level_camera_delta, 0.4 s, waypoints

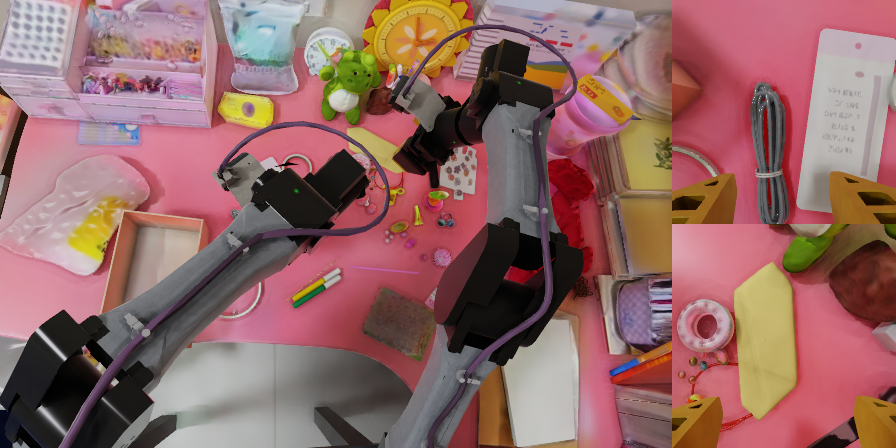R 217 688 352, -39 88 26, 50 -3 86, 65. L -18 677 197, -26 91 31, 75 -2 67, 42. Camera 755, 13 95 27, 99 -14 0

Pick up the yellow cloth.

R492516496497493506499 L496528499499494504499
